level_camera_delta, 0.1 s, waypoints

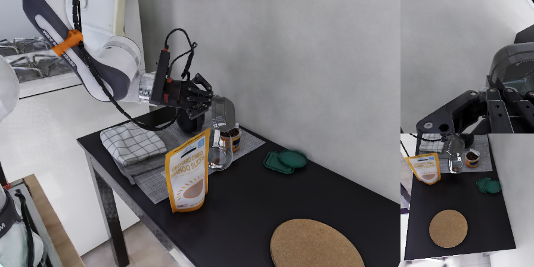R 62 307 657, 99 9 -12, -15 74 -65, 3. Camera 509, 1 53 85, 100 -1 0

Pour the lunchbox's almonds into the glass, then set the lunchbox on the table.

R560480460532506555497
